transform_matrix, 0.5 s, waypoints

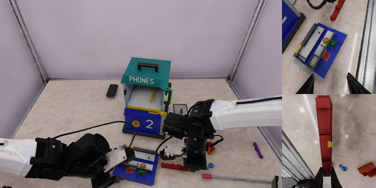R 136 -167 66, -5 -8 -100, 98 -22 -3, 13. L 117 88 90, 29 -56 -77, -95 -29 -14, 59. Camera -174 19 664, 76 -2 -65, -2 -100 0
right matrix: 0.214 0.976 -0.051 0.136 0.973 -0.217 -0.084 -0.167 -0.093 -0.031 -0.995 0.066; gripper: 0.013
left matrix: 0.143 -0.946 0.290 0.117 -0.775 -0.289 -0.562 0.088 0.615 -0.145 -0.775 0.090; gripper: 0.059

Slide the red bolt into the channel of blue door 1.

right matrix: 0.256 0.967 -0.007 0.145 0.965 -0.256 -0.059 -0.151 -0.059 0.009 -0.998 0.052; gripper: 0.000
left matrix: 0.140 -0.947 0.288 0.117 -0.777 -0.286 -0.561 0.088 0.614 -0.145 -0.776 0.090; gripper: 0.060
